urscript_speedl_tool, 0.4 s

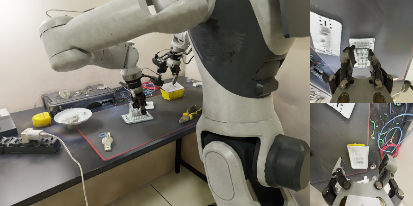R 58 314 1099, -33 94 7, -58 -26 77, 109. L -54 384 865, 22 97 10, 39 0 -92, 35. Camera 420, 0 38 93, 100 0 0

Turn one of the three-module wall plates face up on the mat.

speedl(in_tool([0.000, 0.001, -0.002, 0.00, 0.00, 0.00]), a=5) # right
rq_move(30) # right
speedl(in_tool([0.000, -0.002, -0.003, -0.01, 0.01, -0.01]), a=5) # left
rq_move(231) # left
